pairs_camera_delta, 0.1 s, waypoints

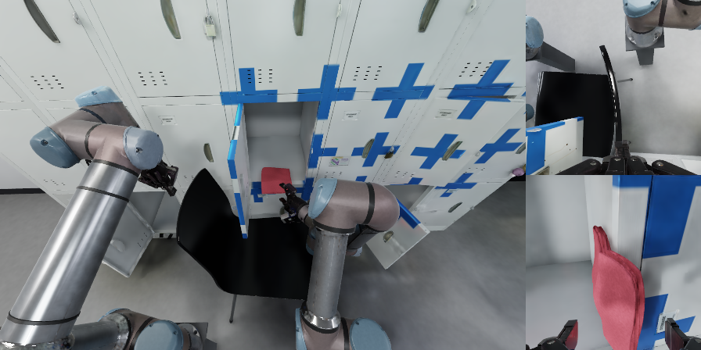R 89 82 1044, -54 -45 71, 3 83 55, 87. L -286 50 658, 27 72 64, -96 16 22, 0. Camera 982, -2 -68 -73

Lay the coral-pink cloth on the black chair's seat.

R: position x=-10 y=-11 z=+10 rotation rx=-0.1 ry=-0.2 rz=+0.2 grip=+1 | L: position x=-1 y=+0 z=+0 rotation rx=+0.3 ry=-0.1 rz=-0.4
